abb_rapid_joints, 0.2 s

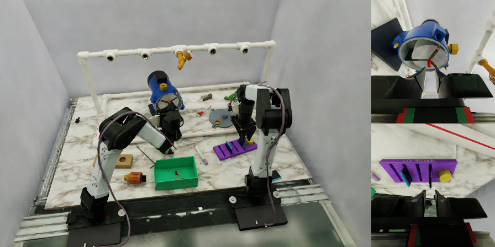R joints -6 101 70 -60 1 -19, 270 -343 81, -1 -1 -100, 24 -97 1, 22. L joints -51 123 62 59 -63 -88, 435 -14 165, 98 20 0, 1 -5 100, 26. Camera -425 22 886, 71 -9 -70, -12 -99 0
T_ROB_R: MoveAbsJ [-5.8,100.5,70.1,-59.9,1.0,-19.3], vmax, fine, tool0;
T_ROB_R: g_MoveTo 21.9;
T_ROB_L: MoveAbsJ [-51.3,122.9,62.3,59.3,-62.7,-88.0], vmax, fine, tool0;
T_ROB_L: g_MoveTo 26.3;

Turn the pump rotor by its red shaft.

T_ROB_R: g_MoveTo 22.3;
T_ROB_L: MoveAbsJ [-51.3,123.3,62.3,59.2,-62.8,-88.0], vmax, fine, tool0;
T_ROB_L: g_MoveTo 26.8;
